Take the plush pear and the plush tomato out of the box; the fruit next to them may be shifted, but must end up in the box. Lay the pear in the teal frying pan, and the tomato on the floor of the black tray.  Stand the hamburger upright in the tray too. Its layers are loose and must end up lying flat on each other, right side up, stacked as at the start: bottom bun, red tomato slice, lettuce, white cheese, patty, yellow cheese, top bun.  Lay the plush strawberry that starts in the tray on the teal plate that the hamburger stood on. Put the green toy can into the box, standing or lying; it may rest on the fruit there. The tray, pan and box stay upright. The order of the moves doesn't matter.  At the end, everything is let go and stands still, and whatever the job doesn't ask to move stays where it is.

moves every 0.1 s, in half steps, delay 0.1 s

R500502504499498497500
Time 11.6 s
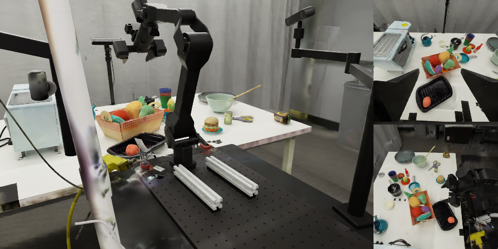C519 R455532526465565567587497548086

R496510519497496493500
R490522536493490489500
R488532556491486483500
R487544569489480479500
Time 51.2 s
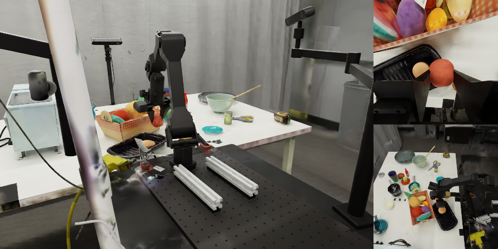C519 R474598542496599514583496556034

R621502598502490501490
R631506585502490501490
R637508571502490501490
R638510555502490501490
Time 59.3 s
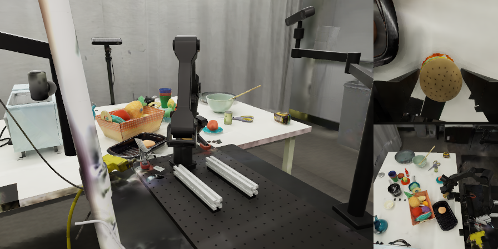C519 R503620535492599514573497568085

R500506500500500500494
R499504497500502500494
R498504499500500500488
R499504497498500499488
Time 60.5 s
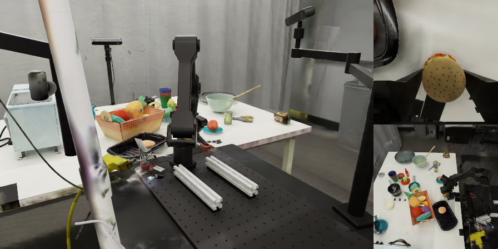C519 R503620535492599514573496568068

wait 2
R489478498
R468436488
R461420488
R476452493
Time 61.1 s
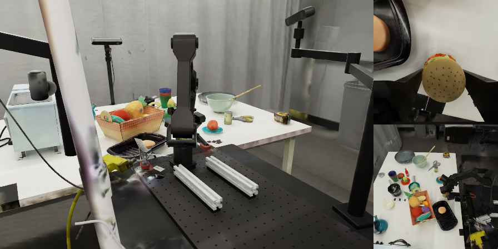C519 R499613533492599514573497568069

R496486500
hold
hold
hold
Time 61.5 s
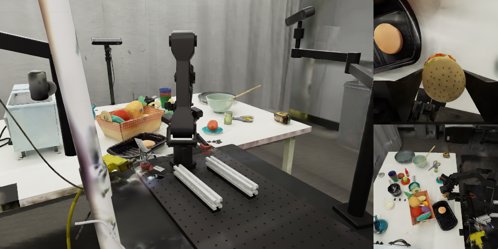C519 R498609533492599514574497567069

hold
R485500502
R442500500500496500500
R392498493500492500500
R357498482499492502500
R354500468499494502500
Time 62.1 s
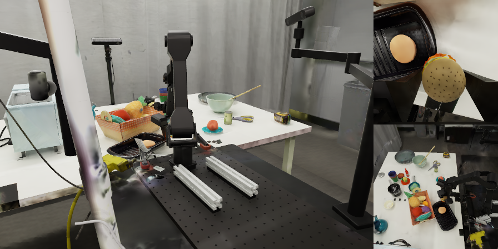C519 R483609532492599513571497570069

R374500464502494501500
R420500470
R469500486
R494498499
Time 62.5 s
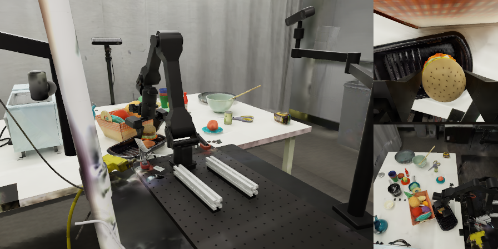C519 R462609526491599513569496573069

hold
hold
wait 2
R500514500
R497538501
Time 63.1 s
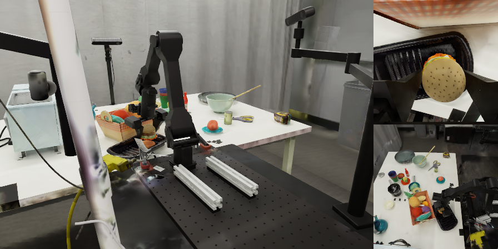C519 R462609526491599514569496572069

R498544499
R498524499
R500504500
hold
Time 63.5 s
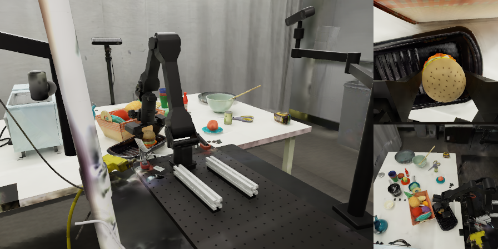C519 R462615526491599514569496573069

hold
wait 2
R500500500500498500518
R500502500500498500518
R500502500500500500511
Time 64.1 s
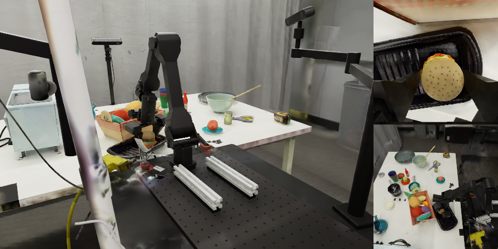C519 R462615526491599514568496573081

hold
hold
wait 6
R498488503
R491462511
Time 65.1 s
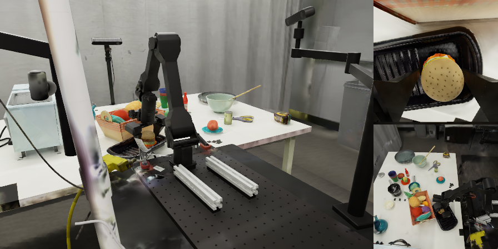C519 R462615526491599514568496573086

R485428521
R479404523
R484396516
R489406507
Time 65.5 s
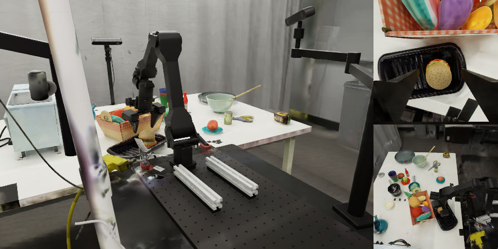C519 R459601529491599514568496573086

R492436502
R497472501
R498494499
hold
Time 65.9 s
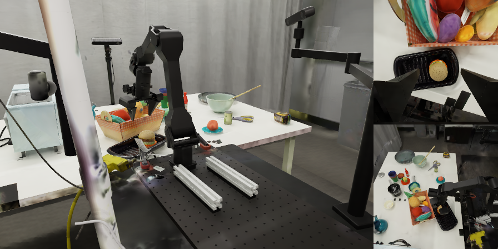C519 R457590530491599514568496573086

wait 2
R498498503500502500500
R492498514502508501500
R481494528503518502500
R470492538506526501500
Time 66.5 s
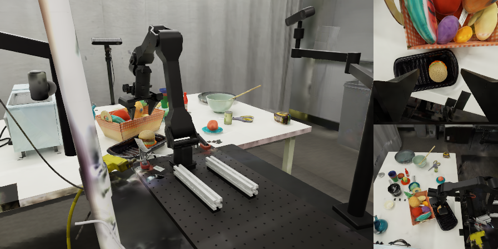C519 R456590532491599515571496570086

R463488546510534503500
R456486553511540504500
R452486557512542507500
R445484556513544510500
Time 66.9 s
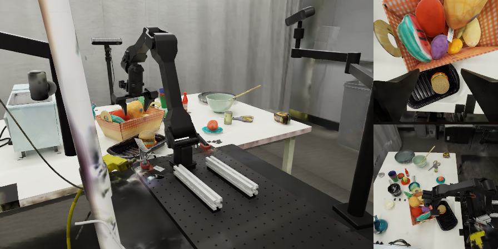C519 R449588542494597523586493551086

R444484555513544513500
R446484551513544513500
R447488545511540513500
R450488537511536513500
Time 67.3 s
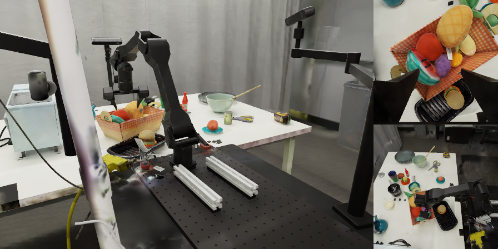C519 R438586553496594533597496522086

R457492528509530512500
R470492522508522510500
R480496514505514508500
R491498507502506504500
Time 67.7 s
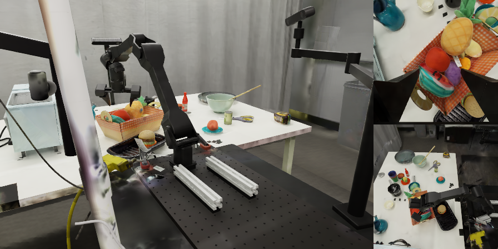C519 R431584558496592540600503504086

hold
hold
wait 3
R494532517
R487594548
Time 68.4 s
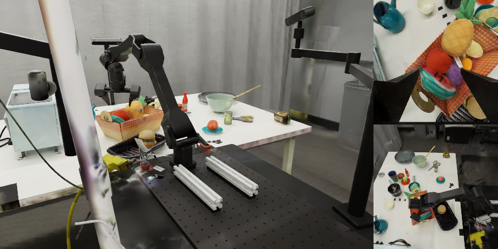C519 R430585559496591540600504502086

R487614553
R494566529
R496512507
R499492502
